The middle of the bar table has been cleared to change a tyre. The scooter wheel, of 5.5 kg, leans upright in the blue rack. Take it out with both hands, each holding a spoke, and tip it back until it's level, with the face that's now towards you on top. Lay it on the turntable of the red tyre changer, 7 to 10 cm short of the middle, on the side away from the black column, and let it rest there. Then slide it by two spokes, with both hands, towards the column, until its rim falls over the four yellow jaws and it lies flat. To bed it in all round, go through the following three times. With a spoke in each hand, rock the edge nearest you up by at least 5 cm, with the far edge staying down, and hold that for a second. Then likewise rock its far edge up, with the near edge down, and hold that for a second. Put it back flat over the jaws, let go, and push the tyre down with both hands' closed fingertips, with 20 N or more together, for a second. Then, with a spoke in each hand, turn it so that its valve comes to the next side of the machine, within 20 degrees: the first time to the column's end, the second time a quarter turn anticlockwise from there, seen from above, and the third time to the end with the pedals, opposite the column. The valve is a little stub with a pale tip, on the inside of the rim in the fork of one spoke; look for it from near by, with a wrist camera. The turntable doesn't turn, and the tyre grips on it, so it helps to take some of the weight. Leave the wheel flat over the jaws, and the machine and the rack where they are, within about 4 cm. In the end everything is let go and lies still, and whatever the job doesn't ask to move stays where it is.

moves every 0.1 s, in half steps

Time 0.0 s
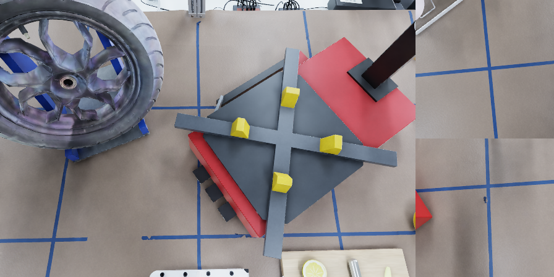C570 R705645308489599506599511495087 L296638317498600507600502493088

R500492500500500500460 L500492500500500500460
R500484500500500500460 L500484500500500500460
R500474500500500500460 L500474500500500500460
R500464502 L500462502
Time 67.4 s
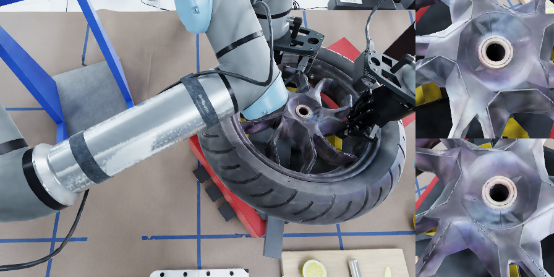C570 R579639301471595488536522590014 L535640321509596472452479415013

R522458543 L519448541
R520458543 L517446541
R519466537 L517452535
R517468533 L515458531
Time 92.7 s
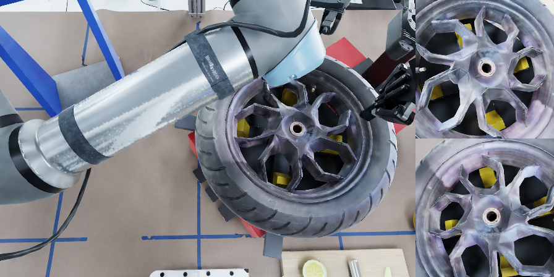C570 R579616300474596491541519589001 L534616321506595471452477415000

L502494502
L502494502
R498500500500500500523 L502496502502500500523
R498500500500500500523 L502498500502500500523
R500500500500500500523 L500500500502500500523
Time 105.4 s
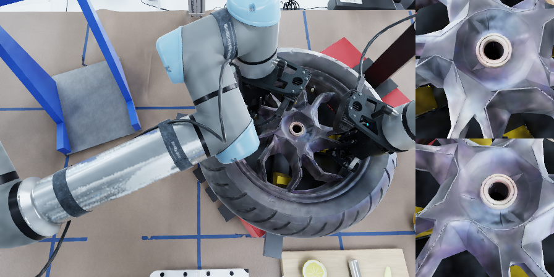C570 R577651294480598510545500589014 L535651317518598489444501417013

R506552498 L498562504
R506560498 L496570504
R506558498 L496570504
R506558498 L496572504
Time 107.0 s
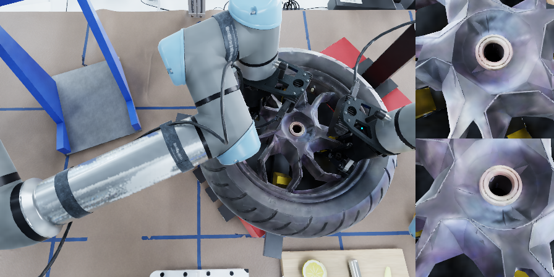C570 R577655295480597511545500589013 L536652316518598489444501417013

R508524496496502496490 L492564508
R508526496 L490562508
R508524496 L492562508
R508524496 L492564508
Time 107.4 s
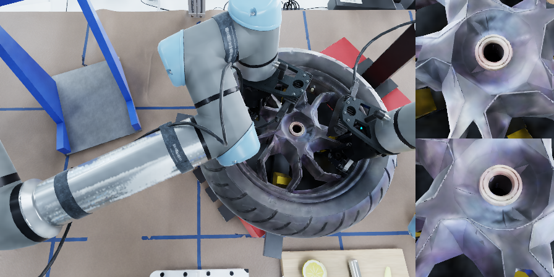C570 R577655295480597510545500589013 L536652316518598489444501417013

R508522496 L492566508
R508522496 L492566508
R508522496 L492564508
R508522496 L492564508
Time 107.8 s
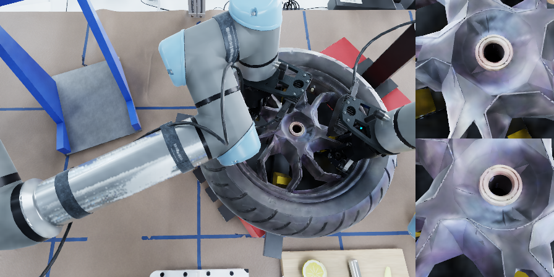C570 R577655295480597510545500589013 L536652316518598489444501417013

R508522496 L492562508
R508522496 L490560508
R508522496 L490560508
R508522496 L490554510
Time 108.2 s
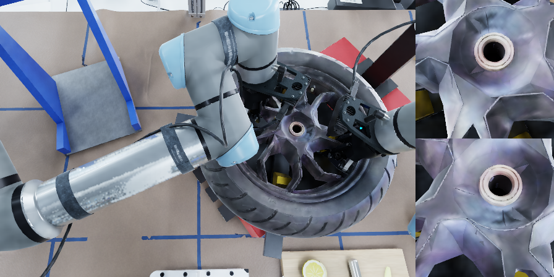C570 R577655295480597510545500589013 L536654316519598489444501417013

R508522496 L488548510
R508522496 L488548510
R508522496 L488542510
R508522496 L488536510
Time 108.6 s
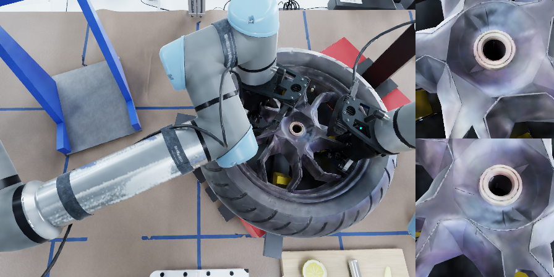C570 R577656295480597510545500589013 L536655316519598489444501417013

R508522496 L488536510
R508522496 L488534510
R508522496 L486534510
R508522496 L486534510
R508522496 L486534510
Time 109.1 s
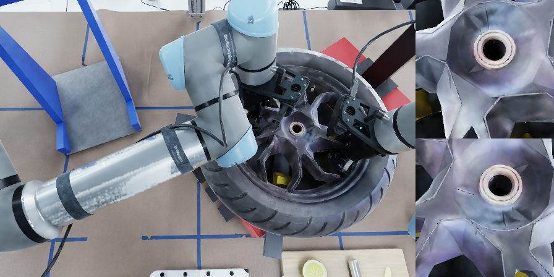C570 R577656295480597510545500589013 L536655316519598489444501417013

R508520496 L486534510
R508522496 L486534510
R508522496 L488532510
R508520496 L486534510
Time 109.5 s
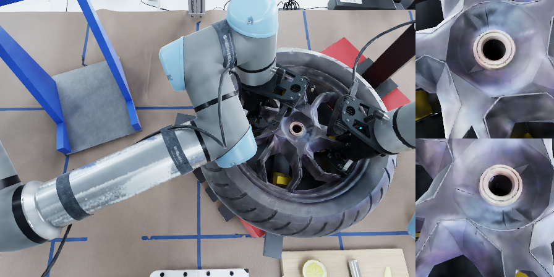C570 R577656295480597510545500589013 L536655316519598489444501417013

R510520496 L488534510
R510520496 L488532508
R510520496 L486532510
R510520496 L486534510
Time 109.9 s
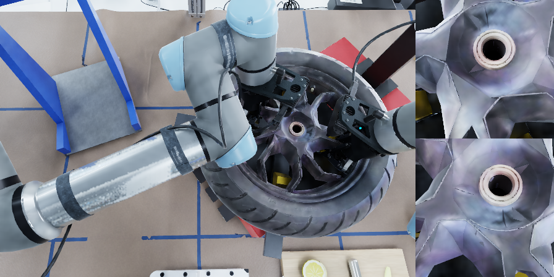C570 R577656295480597510545500589013 L536655316519597489444501417013

R510520496 L486534510
R510520496 L486532510
R510520496 L486534510
R510520496 L486534510
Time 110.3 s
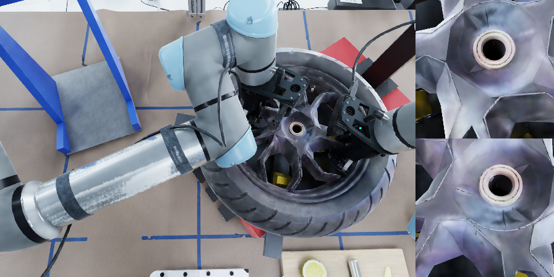C570 R577656295480597510545500589013 L536655316519597489444501417013

R510520496 L486532510
R510520496 L486532510
R510520496 L486532510
R510520496 L486532508
R510518496 L486532510
R510520496 L486532510
R510520496 L488532508
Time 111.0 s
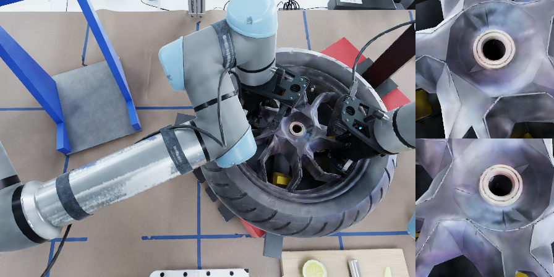C570 R577656295480597510545500589013 L536655316519597489444501417013

R510520496498502496514 L486532510498498504514
R510518496498502496511 L486532510498500504511
R500500500500500500511 L500500500500500500511
R500500500500500500511 L500500500500500500511
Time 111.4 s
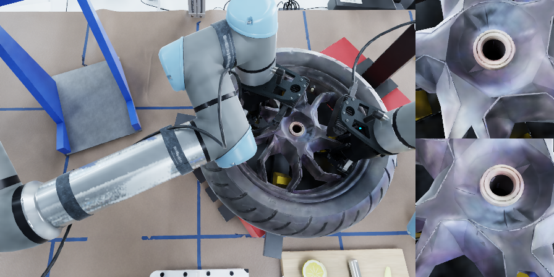C570 R577656294480597510545500589015 L536656316519597489444501417014

R500500502500500500508 L500500500500500500510
R504500506 L502500504
R504500504 L500502506
R504500504 L500504506
